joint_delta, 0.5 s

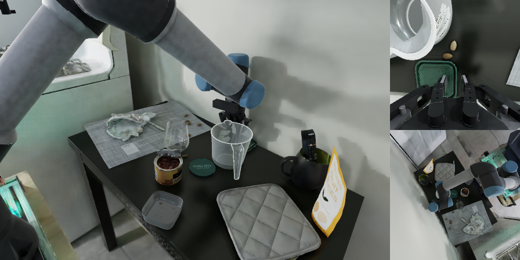R joints -191 -44 80 -128 -96 166, 736 -31 27, 0 -11 -99, -5 99 -11, 29. Camera 100 -421 503, 61 58 -54, 71 -71 5

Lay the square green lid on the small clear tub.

R499504501494500499497
